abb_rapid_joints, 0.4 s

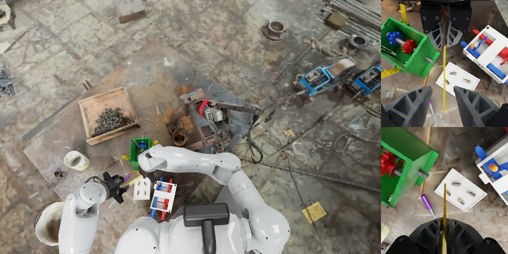R joints -30 -103 16 -80 160 -50 -80, 270 277 173, -6 35 -93, -84 -52 -14, 3. L joints 161 -43 -164 -136 -15 31 -73, 224 342 223, 34 -31 -89, -84 -51 -15, 26. Camera 51 39 1213, 41 -2 -91, -5 -100 -1
T_ROB_R: MoveAbsJ [-30.0,-102.8,15.9,-80.2,160.4,-50.3,-80.3], vmax, fine, tool0;
T_ROB_R: g_MoveTo 3.1;
T_ROB_L: MoveAbsJ [161.0,-42.7,-164.2,-135.8,-15.5,30.6,-72.9], vmax, fine, tool0;
T_ROB_L: g_MoveTo 26.0;

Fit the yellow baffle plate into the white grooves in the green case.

T_ROB_R: MoveAbsJ [-29.9,-102.8,16.0,-80.1,160.5,-50.1,-80.3], vmax, fine, tool0;
T_ROB_R: g_MoveTo 0.0;
T_ROB_L: MoveAbsJ [160.8,-42.3,-162.6,-136.0,-15.1,30.9,-71.5], vmax, fine, tool0;
T_ROB_L: g_MoveTo 26.3;
